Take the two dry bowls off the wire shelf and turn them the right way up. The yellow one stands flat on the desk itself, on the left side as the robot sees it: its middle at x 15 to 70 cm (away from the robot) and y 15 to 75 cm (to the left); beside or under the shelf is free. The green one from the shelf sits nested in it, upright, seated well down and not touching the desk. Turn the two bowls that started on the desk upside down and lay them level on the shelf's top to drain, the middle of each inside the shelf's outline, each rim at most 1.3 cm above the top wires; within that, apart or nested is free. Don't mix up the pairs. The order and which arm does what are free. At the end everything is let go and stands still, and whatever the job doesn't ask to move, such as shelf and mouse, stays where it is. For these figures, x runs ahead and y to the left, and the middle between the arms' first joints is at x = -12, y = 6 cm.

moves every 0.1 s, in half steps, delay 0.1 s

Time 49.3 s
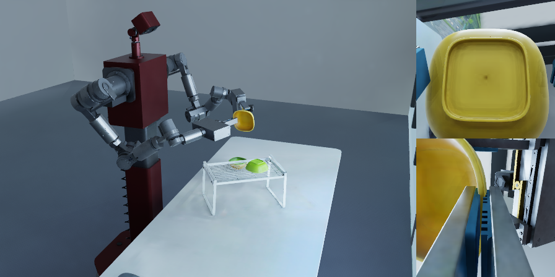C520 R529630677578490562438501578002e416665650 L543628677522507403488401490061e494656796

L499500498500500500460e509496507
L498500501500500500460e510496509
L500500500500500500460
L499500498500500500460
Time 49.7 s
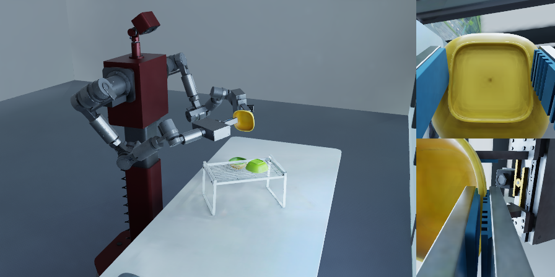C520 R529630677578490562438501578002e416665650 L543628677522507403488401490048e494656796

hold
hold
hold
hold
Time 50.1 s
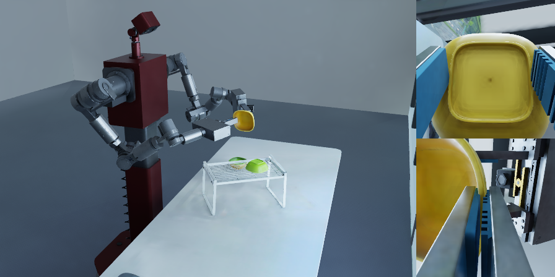C520 R529630677578490562438502579002e416665650 L543628677522507403488401490048e494656796

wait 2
R500500500500500500534
R500500500500500500534
R500500500500500500515
hold
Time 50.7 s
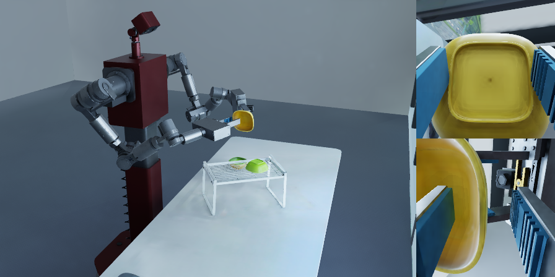C520 R529630677578490562438502578034e416665650 L543628677522507403488401490048e494656796

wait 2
R491492493
R479484484
R469474473e480508450
R459468464e477508436
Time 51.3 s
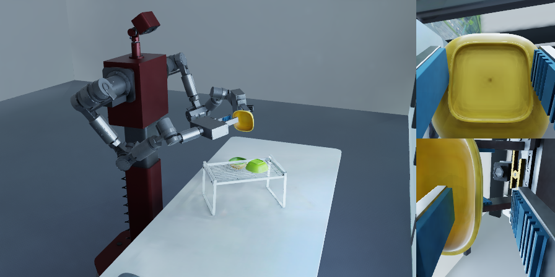C520 R526627675578490562438501578035e415666648 L543628677522507403488401490048e494656796

R457472464
R461470469
R473478478
R484486485e492500471
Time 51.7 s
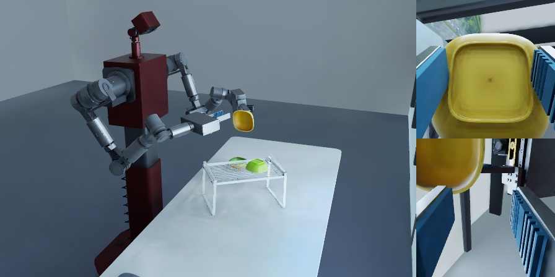C520 R518621669578490562438501578035e411667639 L543628677522507403488401490048e494656796

R493494492e494500477
R499500496
hold
hold
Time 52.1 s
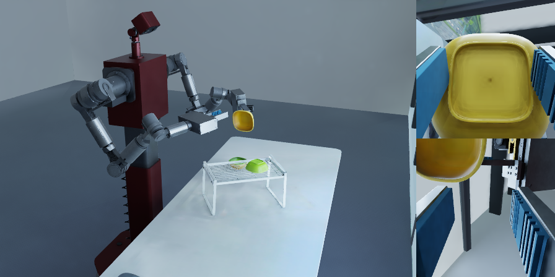C520 R516619667578491562438502578035e410667636 L543628677522507403488401490048e494656796

hold
L494510496505502496490e502498499
L477540485520506484490e502498493
L460574476535512468490e500496483
L446602475549518454490e499494475
L441618483559522447490e499490468
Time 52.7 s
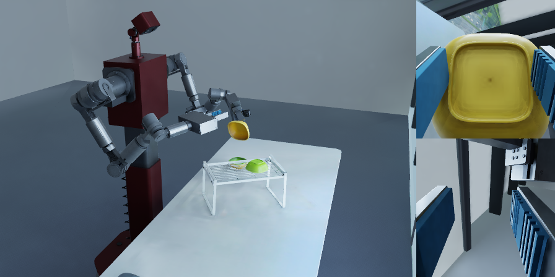C520 R516620667578490562438502578035e410667636 L536640673518523404470409473048e494655794

L444624499566526440490e498490467
L459616517567528438490e498488465
L475598530565528438490e498486465
L488576538559528445490e499486468
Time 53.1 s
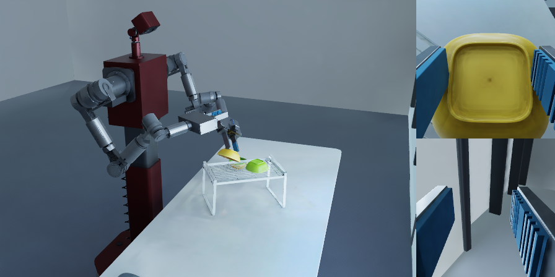C520 R516619667578490562438502578035e410667636 L527663673518555419433447449048e494653788

L497554539549524454490e499488473
L503530533536516466490e497492480
L503514520522508479490e497494486
L500504506507502491490e500498494
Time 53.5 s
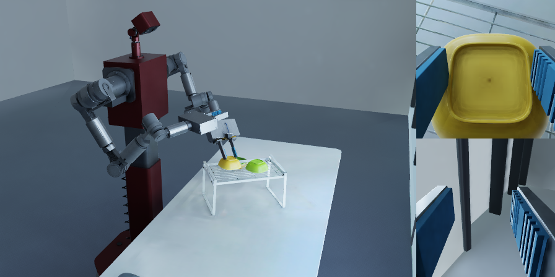C520 R516619667578490562438502578035e410667636 L526676682530575441413496451048e494651782

hold
hold
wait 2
L500508500
L500516500
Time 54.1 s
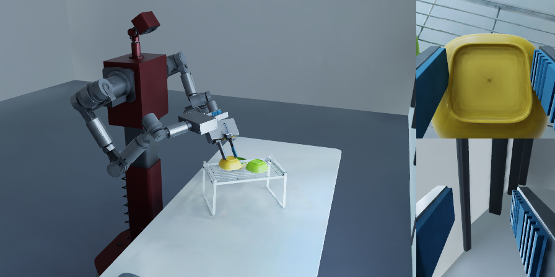C520 R516620667578490562438502578035e410667636 L526676682531575442412500452048e493651781

L501518502
L501518502
L500518500
L500516500
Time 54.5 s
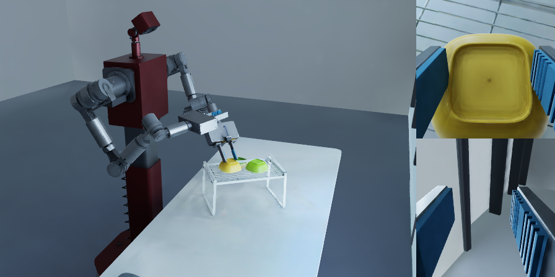C520 R516620667578490562438502578035e410667636 L526680682531575442412500452048e492652783

L500510500e484510497
L500508500e483510495
L498506501501502502525
L500502500500502500525
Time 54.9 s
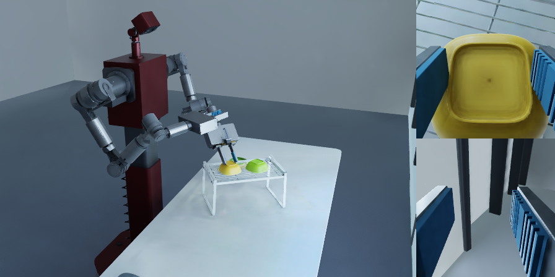C520 R516620667578490562438502578035e410667636 L526682682531575442412500452052e490654783

L500500500500500500515
hold
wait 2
L501486502
L502472506
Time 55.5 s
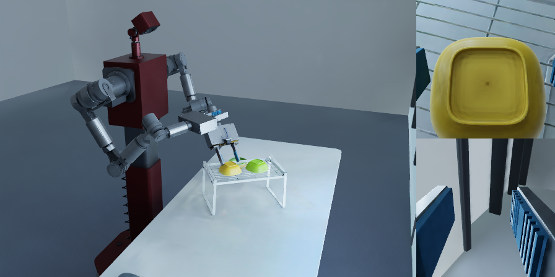C520 R516620667578490562438502578035e410667636 L526682683531575442412500453072e491653783

L508452523
L512438538
L517434553505500502500
L521434565510500505500
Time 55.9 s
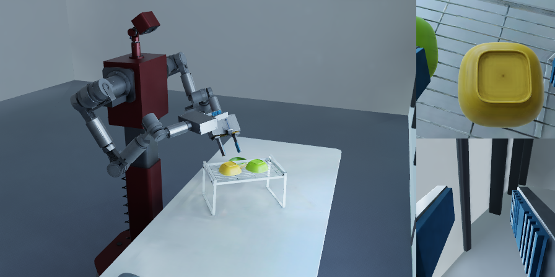C520 R516620667578490562438502578035e410667636 L528671689531576443412500453072e495650783

L524434572513500508500
L523438577519500510500
L523440575519500510500
L525440576519500510500e560428514
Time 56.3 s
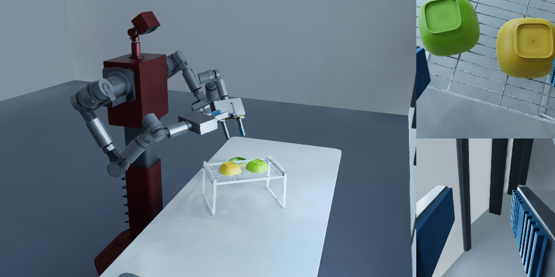C520 R516620667578490562438502578035e410667636 L532658705525584452412499452072e504640783

L521450569520500510500e557426517
L519456559520500508500
L513470542513500508500
L510478528510500505500
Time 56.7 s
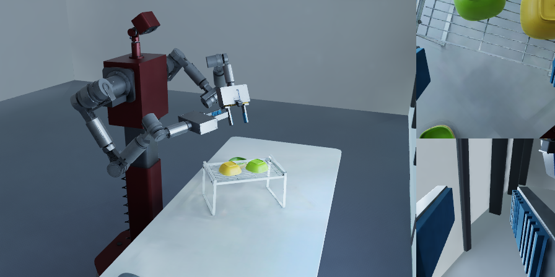C520 R516620667578490562438502578035e410667636 L537647718519592464412500452072e514627784

L505490513505500502500
L501496502e509490507
Le507492508
hold
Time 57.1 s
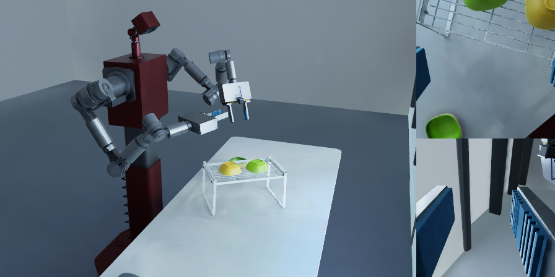C520 R516620667578490562438501578035e410667636 L537645721517593468412500452072e516624784

hold
hold
hold
hold
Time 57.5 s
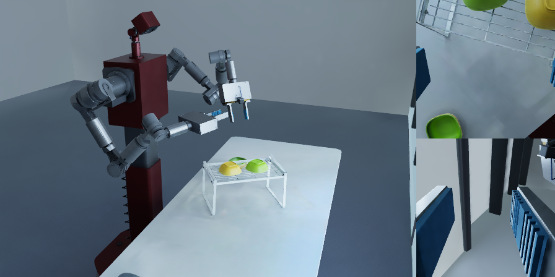C520 R516620667578490562438501578035e410667636 L537645721517593468412500453072e516623785

hold
hold
hold
hold
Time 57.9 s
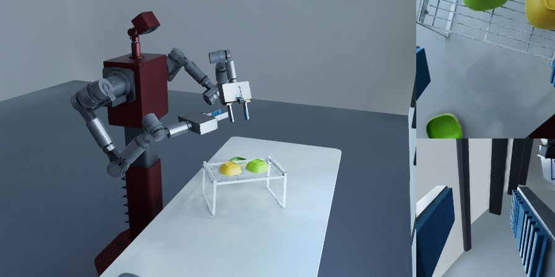C520 R516620667578490562438501578035e410667636 L537645721517593468412500453072e516623785

hold
hold
hold
hold
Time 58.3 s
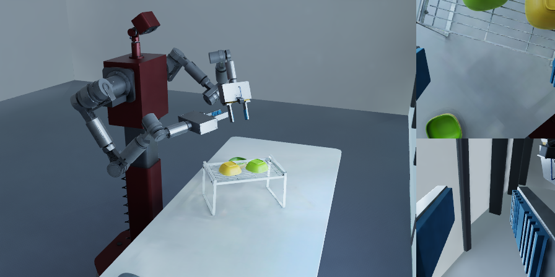C520 R516620667578490562438501578035e410667636 L537645721517593468412500453072e516623785

done
